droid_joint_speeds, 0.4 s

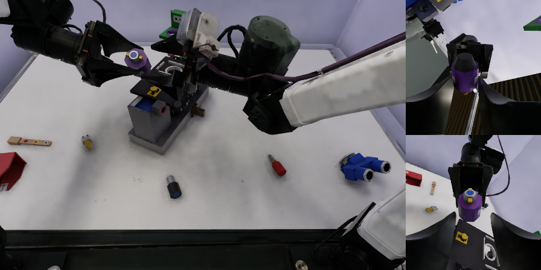R joints 38 92 42 62 -40 -27, 294 48 240, 19 97 16, 79 -25 56, 57. L joints -9 100 78 -55 70 -72, 297 84 240, -7 -94 -34, 83 -24 50, 38. Camera -85 -25 483, 64 -4 -76, -3 -100 3

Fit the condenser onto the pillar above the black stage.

[0.05, 0.07, 0.08, -0.02, 0.04, 0.01, 0.36, 0.00, -0.01, -0.01, -0.01, -0.02, 0.01, 1.00]
